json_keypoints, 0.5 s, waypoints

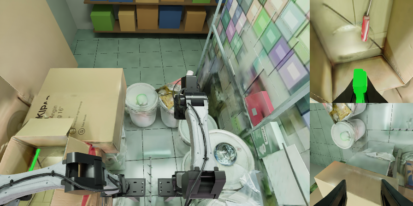R 301 -121 367, 40 9 -91, -91 -1 -41, 43. L -4 465 341, 35 23 -91, 2 97 25, 8. Camera -94 1 1041, 54 -2 -84, -1 -100 2
{"right": {"points": [252.9, -131.3, 476.1, 330.3, -120.5, 379.6, 272.3, -121.2, 353.9]}, "left": {"points": [-45.4, 438.0, 450.0, -3.4, 478.6, 344.2, -3.8, 451.8, 337.4]}}

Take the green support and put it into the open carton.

{"right": {"points": [253.0, -131.4, 476.1, 330.5, -120.5, 379.6, 272.1, -121.2, 353.8]}, "left": {"points": [-74.0, 460.3, 334.1, -30.3, 475.1, 222.9, -30.2, 455.1, 222.1]}}
